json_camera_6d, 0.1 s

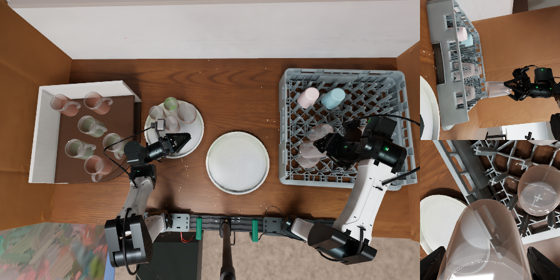R 382 28 789, -21 -5 98, 78 59 20, 55. L -82 -10 829, 91 -40 6, 4 -5 -100, 88. Camera 1042, -6 -20 -98
{"right": {"position": [0.382, 0.028, 0.789], "rotation": [0.585, -0.807, 0.083, 0.783, 0.589, 0.201], "gripper": 0.055}, "left": {"position": [-0.082, -0.010, 0.829], "rotation": [-0.405, -0.914, 0.032, 0.042, -0.054, -0.998], "gripper": 0.088}}

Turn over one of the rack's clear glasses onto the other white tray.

{"right": {"position": [0.281, 0.015, 0.783], "rotation": [0.481, -0.864, 0.150, 0.659, 0.469, 0.587], "gripper": 0.045}, "left": {"position": [-0.071, -0.006, 0.835], "rotation": [-0.392, -0.894, 0.218, -0.053, -0.215, -0.975], "gripper": 0.089}}
